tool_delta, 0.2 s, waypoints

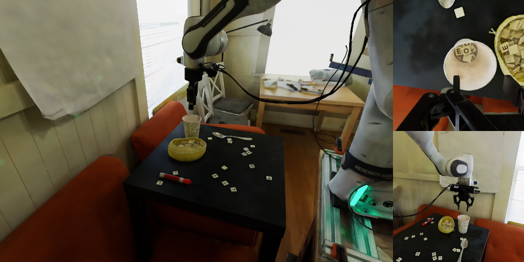R -16 341 888, -3 100 0, -15 -1 -99, 58. Camera 520, 0 47 88, 100 -1 0

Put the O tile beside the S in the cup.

R546520468500504500530
